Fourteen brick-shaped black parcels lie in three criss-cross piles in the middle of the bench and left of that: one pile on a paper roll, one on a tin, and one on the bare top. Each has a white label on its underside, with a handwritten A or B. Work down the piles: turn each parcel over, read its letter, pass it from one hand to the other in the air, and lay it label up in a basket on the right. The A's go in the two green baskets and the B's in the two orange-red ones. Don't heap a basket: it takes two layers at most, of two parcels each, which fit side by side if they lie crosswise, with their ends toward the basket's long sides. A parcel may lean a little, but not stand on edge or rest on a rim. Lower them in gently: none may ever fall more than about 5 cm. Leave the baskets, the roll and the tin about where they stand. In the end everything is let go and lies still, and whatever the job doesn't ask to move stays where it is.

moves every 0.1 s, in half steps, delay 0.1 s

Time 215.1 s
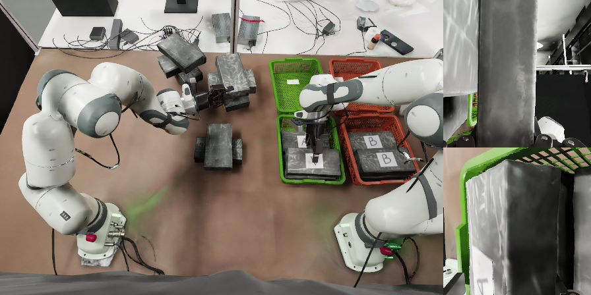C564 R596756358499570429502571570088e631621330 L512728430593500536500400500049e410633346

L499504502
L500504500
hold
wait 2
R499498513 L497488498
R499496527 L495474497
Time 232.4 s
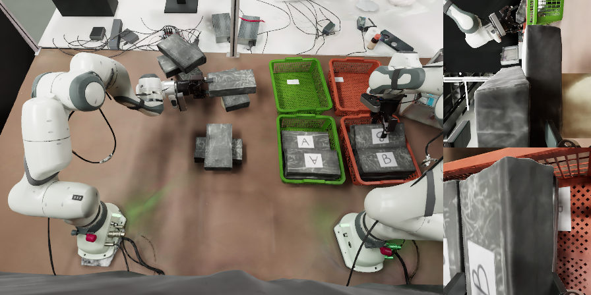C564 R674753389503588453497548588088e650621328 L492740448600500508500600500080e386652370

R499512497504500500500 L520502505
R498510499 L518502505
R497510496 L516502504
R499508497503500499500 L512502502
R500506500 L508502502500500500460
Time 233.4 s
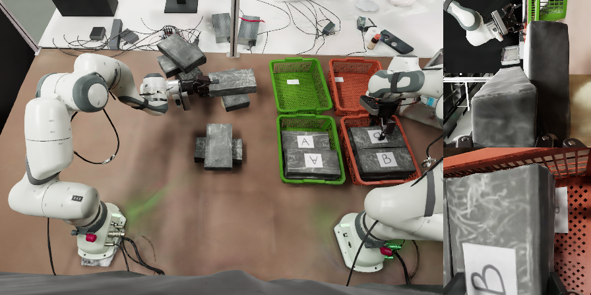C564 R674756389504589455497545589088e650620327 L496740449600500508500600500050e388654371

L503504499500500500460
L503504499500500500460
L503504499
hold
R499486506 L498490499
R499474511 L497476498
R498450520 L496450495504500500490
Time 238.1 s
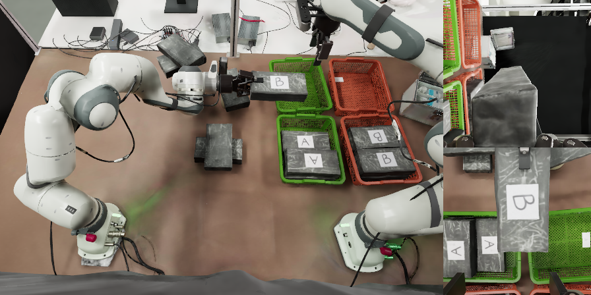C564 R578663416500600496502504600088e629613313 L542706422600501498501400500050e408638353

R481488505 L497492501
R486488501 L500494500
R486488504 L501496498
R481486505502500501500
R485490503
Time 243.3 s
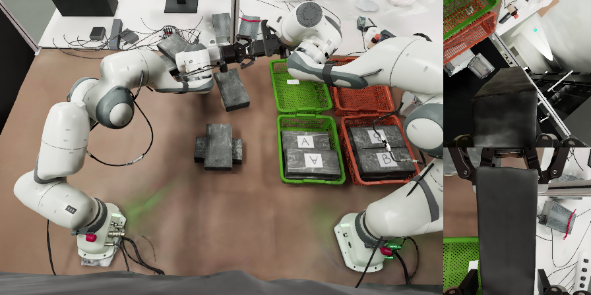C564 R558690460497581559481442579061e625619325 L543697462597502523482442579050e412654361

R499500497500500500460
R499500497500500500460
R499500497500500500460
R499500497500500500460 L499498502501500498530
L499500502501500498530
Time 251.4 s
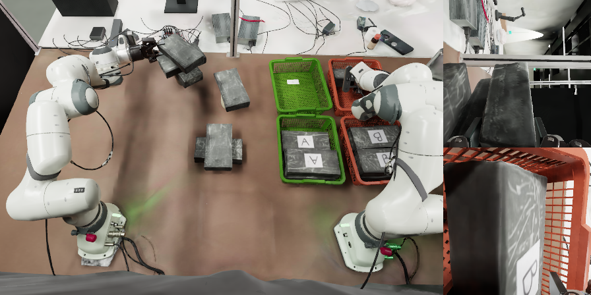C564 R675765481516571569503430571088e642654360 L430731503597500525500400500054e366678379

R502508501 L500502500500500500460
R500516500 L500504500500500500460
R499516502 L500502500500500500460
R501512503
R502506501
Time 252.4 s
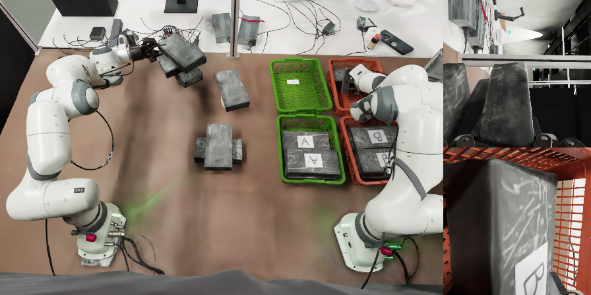C564 R675768482516571569503430571088e642656362 L430730503597500525500400500048e366678379

hold
hold
R499498486 L498488499
R499496474 L497472498
R496474461 L500446491495500502490
R496454461 L503424486491500500490
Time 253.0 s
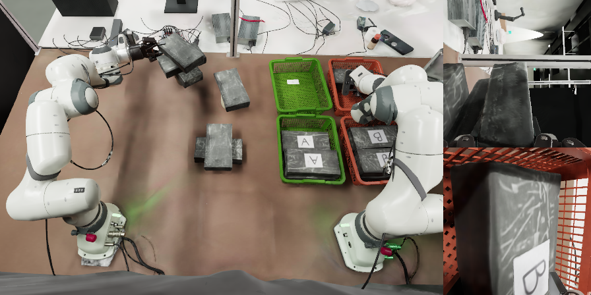C564 R675768479516571569503430571088e641654360 L430728503597501524500400501048e366675379

R499436474 L521426475484502500490
R499434486 L532438467478504499490
R498434495 L541450463475504500490
R498434492 L541448463475502500490
R492436489 L543452460472502500490
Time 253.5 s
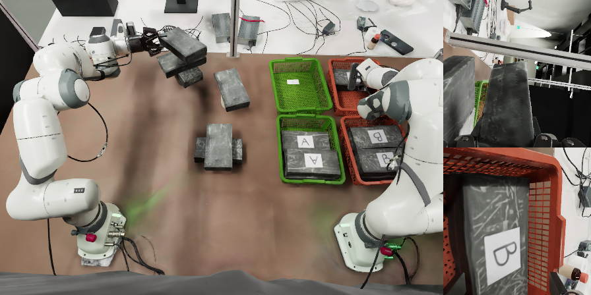C564 R675751475516570569503429571088e640641352 L437713496598505521501402518048e368659374

R490436490 L545456456472504500490
R477440487496496500500 L548462456472504500490
R469444485494496499500 L549466457472504500490
R460450482494494499500 L550472455472504500490
R448458482494494499500 L550474455472504500490
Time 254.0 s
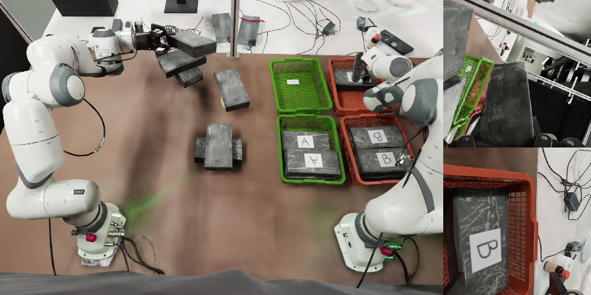C564 R670734472515572568501431572088e643630341 L450705485598511516503410543048e372646368

R442468481491492500500 L551478453472504500490
R444468482492492498500 L551480453472504500490
R445466480492492498500 L552484451472504500490
R443470479492492498500 L551488453472504500490
R443468479490492497500 L552490451472504500490
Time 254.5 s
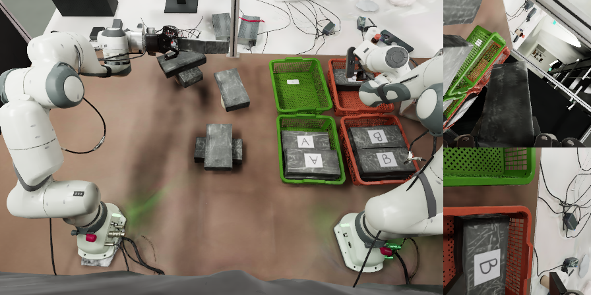C564 R654725468511576565496435576088e643622331 L464702474599515508506424564048e377639363

R446466481492492498500 L554492452472502500490
R443466479489492499500 L552494451472502500490
R445466480489490499500 L551494453473504499490
R445462479490490497500 L553494454473504499490
R445462479490490497500 L553496454473504499490
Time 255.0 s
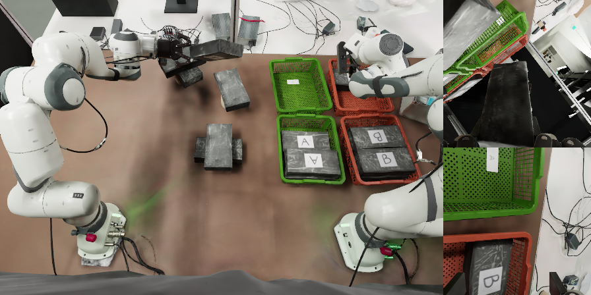C564 R639716463508580559489442581088e641617323 L478702461599516501509443581048e381636360

R453470481492492498500 L546496459477502501490
R454466484491492500500 L545496461477502501490
R453464481490490497500 L547496457475502500490
R455464482490490497500 L547496457478502499490
R453462481489490499500 L548498460478502499490
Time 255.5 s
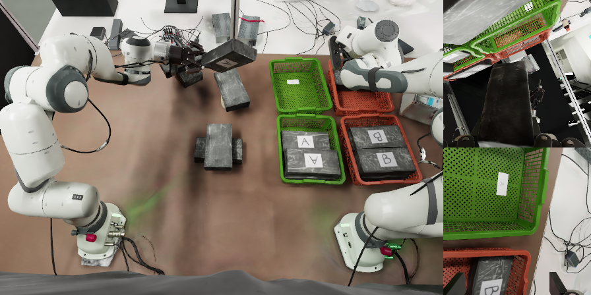C564 R626707459505585553481448584088e638614316 L491704450598517494512463592048e385635359

R453464481488490498500 L549496458473504499490
R455464482488490498500 L546498459475504500490
R454460479490490497500 L548498460475502500490
R456460480489488499500 L548498460473502499490
R458462481488488498500 L547498462478504499490
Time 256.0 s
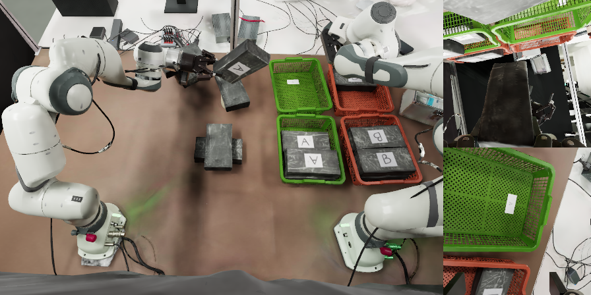C564 R614698454502589546473457586088e636613311 L503706440598515487515485598048e389635358

R457458478488488498500 L548498463478504499490
R458458477489488496500 L549496461473502499490
R458462477489488496500 L548494460475502500490
R458460477486488497500 L549496461475502500490
R458458477486486497500 L549492461470504500490
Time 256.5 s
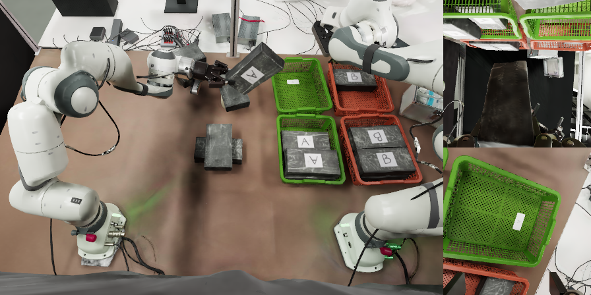C564 R603688448500593536463466587088e634612309 L515707429597512481518508598048e393637358

R459462479488488498500 L547494462476504498490
R460460478488488498500 L548494463476504498490
R460460478486486497500 L549490461470502500490
R455454475485484498500 L555488455470504500490
R451454473485486498500 L557488456470504500490
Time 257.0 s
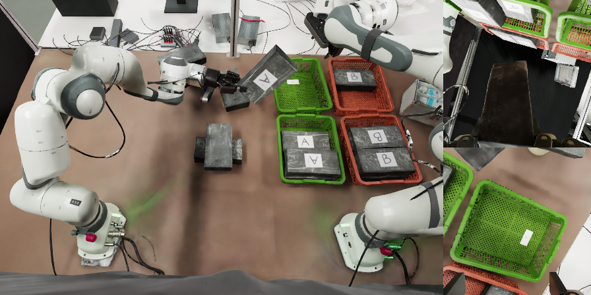C564 R592678442499597525452478585088e632613311 L528707418597506475522532592048e397639359

R457456471486486497500 L546486466469504499490
R454456472484484496500 L538488473469504499490
R454456472484486496500 L527488481466502504490
R456456473486486497500 L521488482466500508490
R460462473489486496500 L511488492455498514490
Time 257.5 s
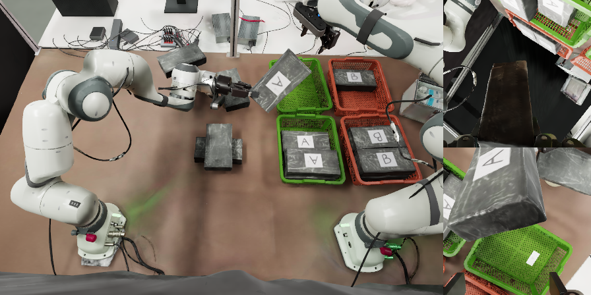C564 R579667434498599511441490580088e630615317 L538707410596501471523559577048e401642360

R467468477490490497500 L505488496448500515490
R476474482490492497500 L498490499455500511490
R488486493495496497500 L498490499476500505490
R490486494497496498500 L499490497476500505490
R489486491497496498500 L499490497470500508490
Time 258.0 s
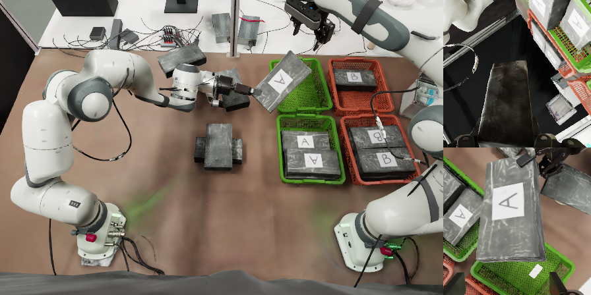C564 R572661429500600504435497576088e627618324 L539706409596501471515584552048e401642359

R488484489497494498500 L499490497471500507490
R490488494497496498500 L499490497478500506490
R491490495 L499490497481500505490
R491490495497498498500 L498490499481500505490
R494488494497496498500 L499490497481500505490
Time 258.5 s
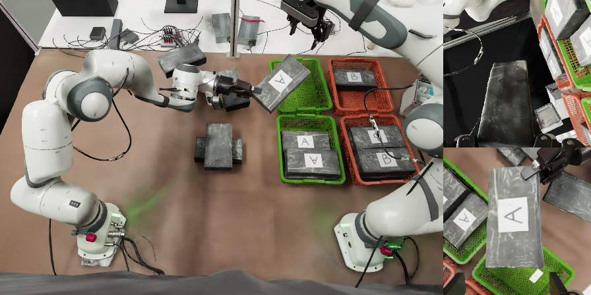C564 R568658427500600501433499574088e625620326 L539706409596501471509595531048e401642359

R492488493 L499492497481500505490
R497492498 L499490497465500510490
L499490497448500515490
R504498500 L499490497468500507490
R504498500 L499490497493500501490
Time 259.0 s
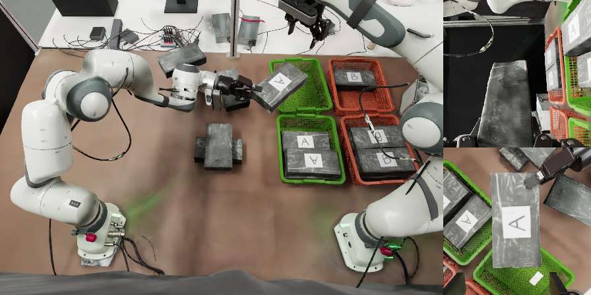C564 R567657426501600500432501573088e624621328 L539706409596501471500600502048e401641359

L499490497
L499490497
L499490497
L499494497
hold
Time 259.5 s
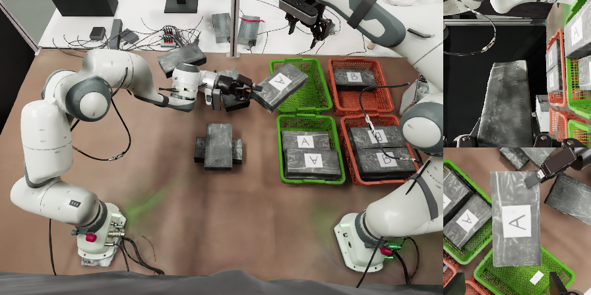C564 R567657426501600500432501573088e624621328 L539705409596500471500600500048e401641359

hold
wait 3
R500512491494502499500 L503502490505504503490
R501522482489506496500 L505504480510508506490
R499540469482514495500 L509508464518514512490
R496548461479518493500 L512510458523516515490
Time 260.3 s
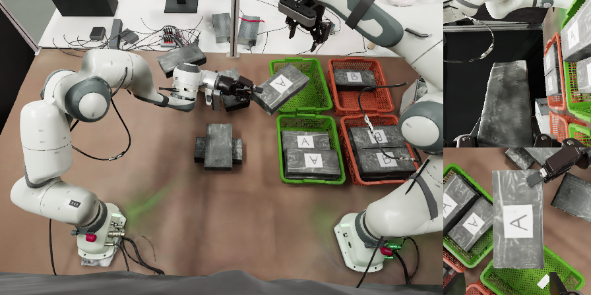C564 R568660423503600494434507575088e623622329 L540705406594504468498600506048e401640358

R499552453474518493500 L514510455525518516490
R499552456474518493500 L516512456525518516490
R498552458474520493500 L513514457525518516490
R497552457475520491500 L513512457525518516490
R497550457477518492500 L512510458526518515490
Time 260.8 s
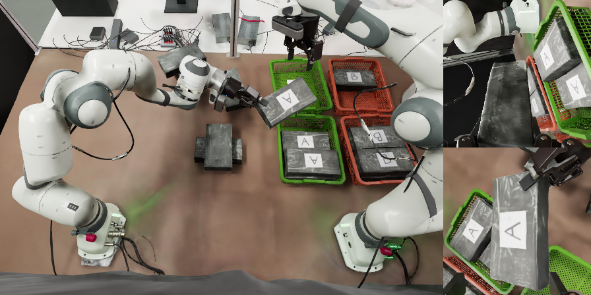C564 R568674412508595470449529581088e622625333 L543708393586525456488595530048e405636352

R499550456476518494500 L512512458526518515490
R499550456476518494500 L512512458525516516490
R499552456474520493500 L512512458525516516490
R499552456475520491500 L514510459526516515490
R499552456474518493500 L514512459526516515490
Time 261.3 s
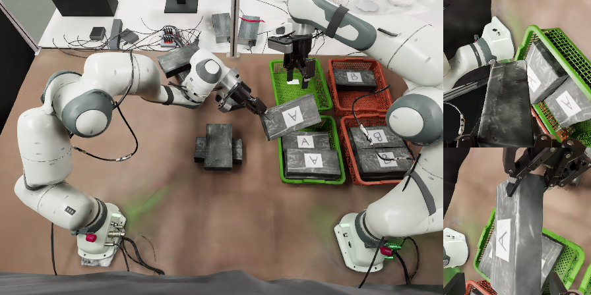C564 R568687400508585448466551579088e623628337 L546710381574546451484583554048e409633345

R499550456476518494500 L513512461527516517490
R497550457477520492500 L512508458527516517490
R499550456481516494500 L507504479515510511490
R497548457486512497500 L503504499
R500530472494506499500 L497506514
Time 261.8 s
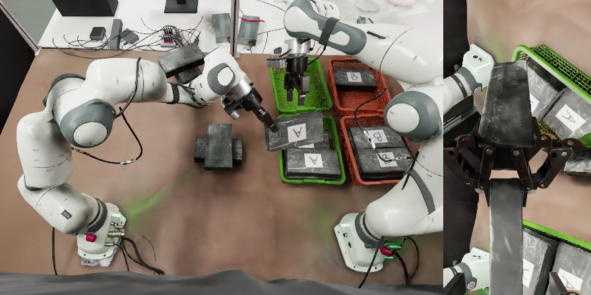C564 R568701389505572431481569570088e624629339 L549712371562563452484570570048e413630339

R500522475 L501502507
R500520475 L504498500
R500530470500502500500 L504500500
R501520482 L503502504
R501512487
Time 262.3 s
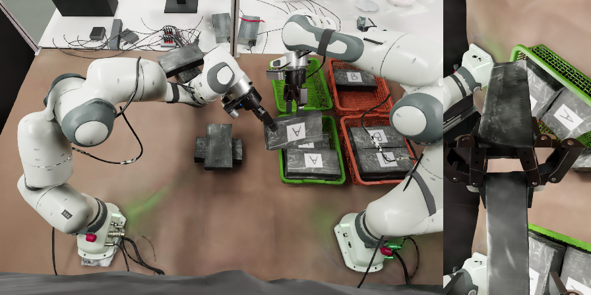C564 R568707382504571429482570569088e625626336 L548712372562562452484570570048e413631340

R501510487
R500516484
R501514487
R501510489
R500510488
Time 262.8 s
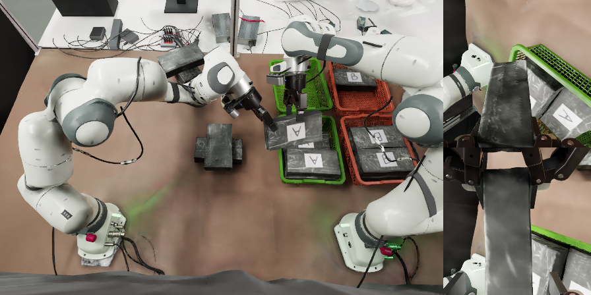C564 R569710380504571429482570569088e625625334 L549713372562563452483570570048e413631340

R500512488
R500508491
R500504496500502500460
R498500499500502500460
R498500499500502500460
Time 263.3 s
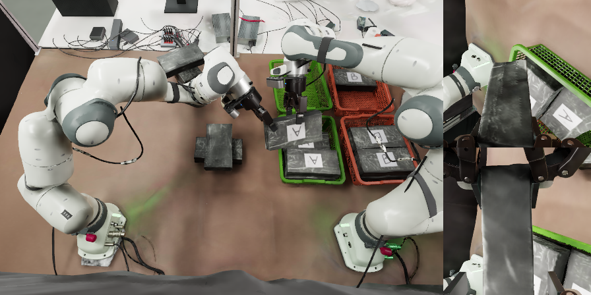C564 R569712378504571429482570569080e625624333 L549713372562563452483570570048e413631340

R498500499500502500460
R498500499500502500460
R500500500500502500460
R501500498500500500460
R501500498500500500460
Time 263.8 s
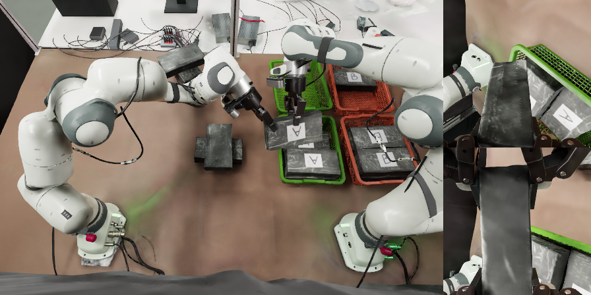C564 R568712378504571429483570569048e625624333 L549712372562563452484570570048e413631340

R501500498500500500460 L499500502500500500531
L499500502500498500531
L488490509500498500531
L480482512500500500524
L463466521498500499515
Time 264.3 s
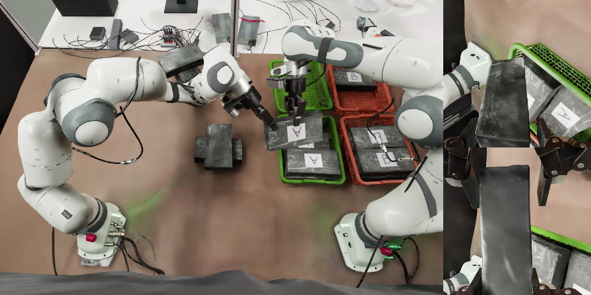C564 R569712378504571429483570569048e625624333 L548711374562563453483569570069e413630340

L454462529498500499506
R511500504 L445470533498496499500
R524502506 L444480535497492498500
R546506512500504500490 L442494534496488495500
R557512516500506500490 L441502536494486494500
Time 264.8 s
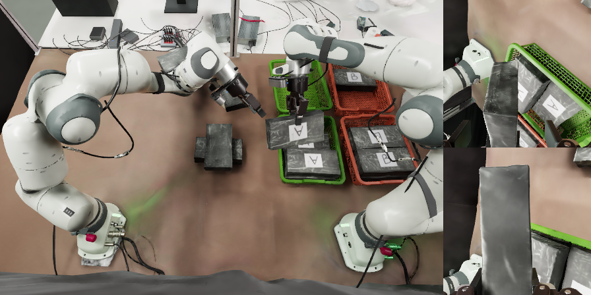C564 R572712379503571429483570569048e626624332 L536704383565561455480571568079e405625338

R559520522502510501490 L440504537494484494500
R552526522503512499490 L444504535494484494500
R547530522503514499490 L445502536496484495500
R549530523503516499490 L443504537495484497500
R549532523503516499490 L445502538493482496500
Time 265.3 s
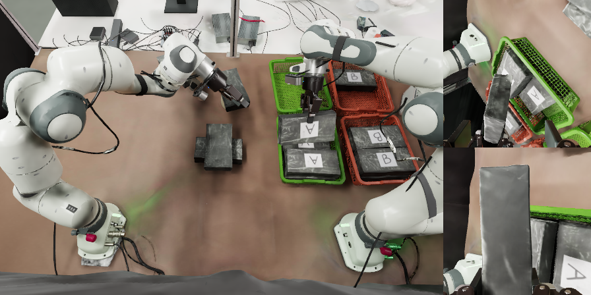C564 R586718385495572431492569572048e631623332 L521705394573556462473575560079e398621336

R548530520502516501490 L444502535494484494500
R546530521503514499490 L444504535494484494500
R546530524503516499490 L443504537494484494500
R527518513502508501490 L443502537494484494500
R506506501 L443502537496484495500
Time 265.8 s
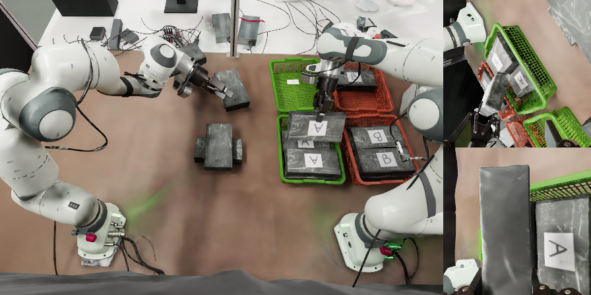C564 R598725390486573434502567574048e635623333 L506706405581552472467579551079e392618334

R492498498 L444502535496484495500
L445502536494484494500
L445502536494484494500
L445502538494484494500
L444502535493484496500
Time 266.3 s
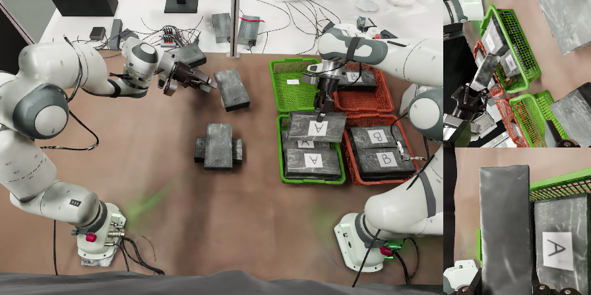C564 R598726390485573434502567574048e635623333 L491707417586547483463583541079e388617334

L444502535495486497500
L445500538496486495500
L446500539494484494500
L445504538494484494500
L445504538494484494500
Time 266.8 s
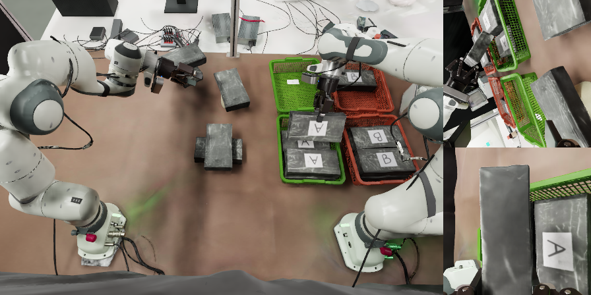C564 R598726390485573434502567574048e635623333 L476708428590544493460586531079e384617334

L445502538494484494500
L446504539494484494500
L446504539494484494500
L448504540493484496500
L445502540495484497500
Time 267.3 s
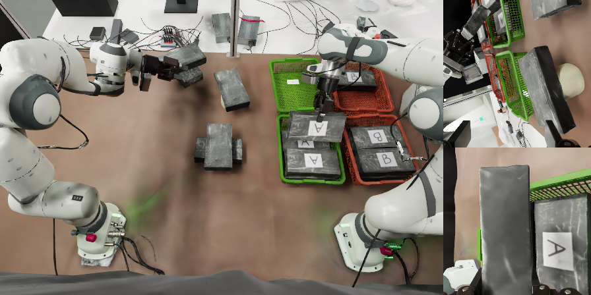C564 R598726390486573434502567574048e636623333 L461709439591540505459589519079e380617336

L447502541496484495500
L447504541494482494500
L447506541494484494500
L447502541496484495500
L446502543494484494500
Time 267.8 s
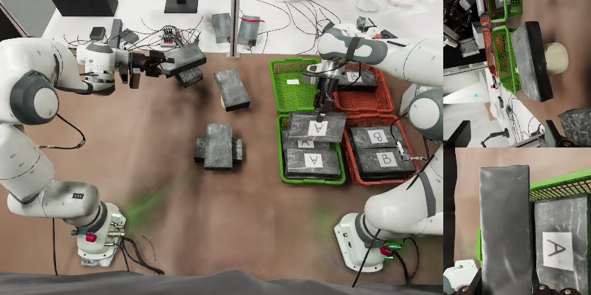C564 R598726390486573434502567574048e636623333 L446710450591538518460591509079e377618338

L447504541493484496500
L447504541493484496500
L446502543496484495500
L446504543496484495500
L446506543494484494500
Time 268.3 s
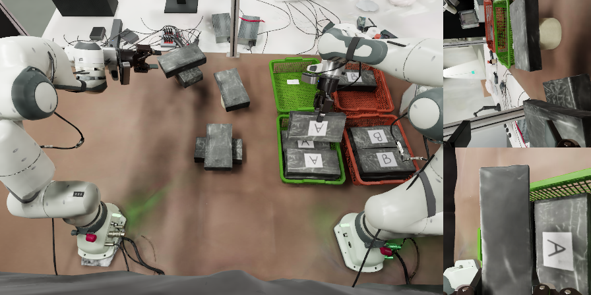C564 R598726390486573434502567574048e636623333 L431710461589536530463593498079e374620341

L446504543493482496500
L451504539495484497500
L470502525497490498500
L479502521497494496500
L477502521497492496500
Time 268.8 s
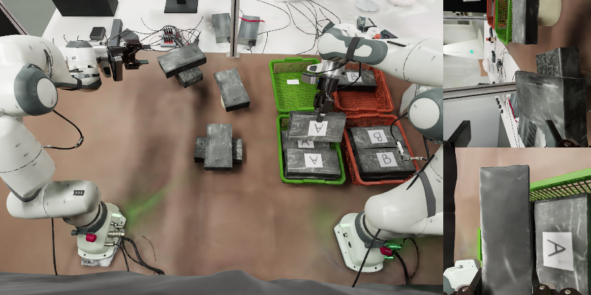C564 R598726390486573434502567574048e636623333 L419711470585535539467594489079e372622344

L472502521499492497500
L480502516498494499500
L486502513498496499500
L489502512498496499500
L488502509
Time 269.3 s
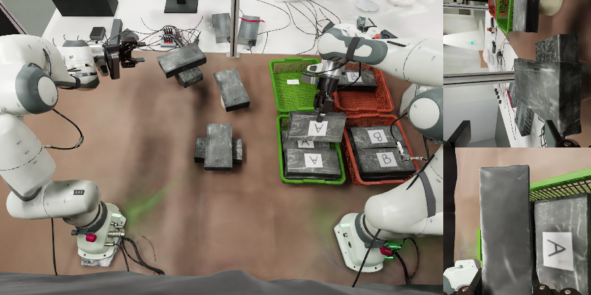C564 R598726390486573434502567574048e636623333 L414712474583535543469594485079e371623346

L490500510498496499500
L490500510
L491502509498496499500
L495502504
hold
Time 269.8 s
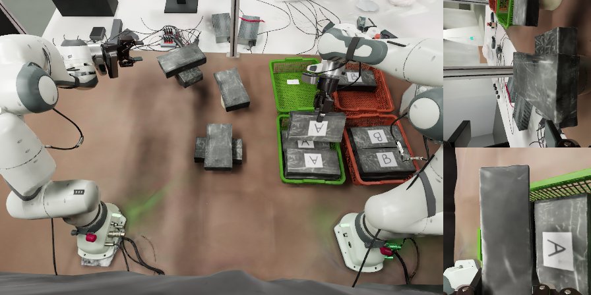C564 R598726390486573434502567574048e636623333 L411712477582535545470594483079e370624347

hold
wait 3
R500514500 L504514500502500497500
R502528501 L509526500504500493500
R500550500 L515546502508500486500
R501562498 L517552503510502483500
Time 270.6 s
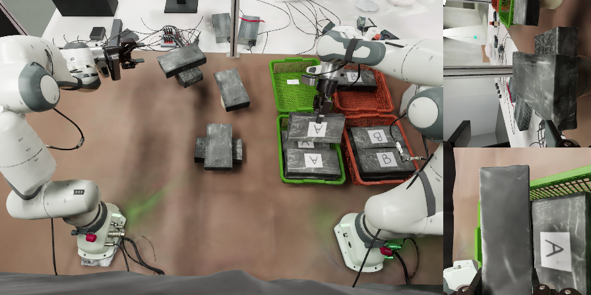C564 R598729391486573433502568574048e636624335 L413716477583531546473595484079e370626349

R501566498 L517558503512502484500
R500564500 L518556505512502484500
R500550500 L519552506510500483500
R500538500 L519554504510502483500
R499522502510500499517 L518554505510502483500
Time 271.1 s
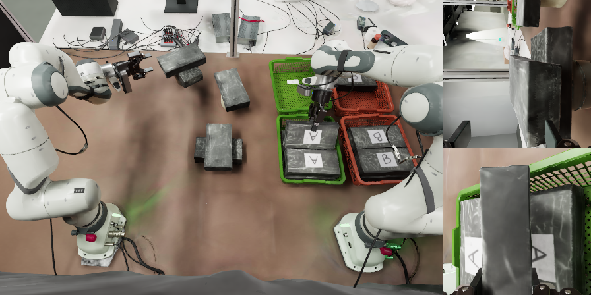C564 R598744390485573433502568573048e636628339 L418731477587514547488599493079e367637360

R497520505522500498517 L521552507510502483500
R498534503531500499535 L533542514508500486500
R499536490526500499528 L542530519506500490500
R501522489513500501519 L530510517
R502518497512500500516 L523502515
